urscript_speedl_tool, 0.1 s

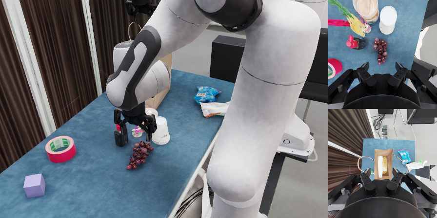R -79 390 1184, 11 94 33, 91 3 -41, 71. L -105 639 770, 1 100 0, 92 -1 -39, 85. Camera 764, -1 57 82, 100 2 0

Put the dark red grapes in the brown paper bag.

speedl(in_tool([0.016, -0.001, 0.005, 0.02, -0.34, 0.02]), a=5) # right
rq_move(0) # right
speedl(in_tool([0.000, 0.000, 0.000, 0.00, 0.00, 0.00]), a=5) # left
rq_move(0) # left
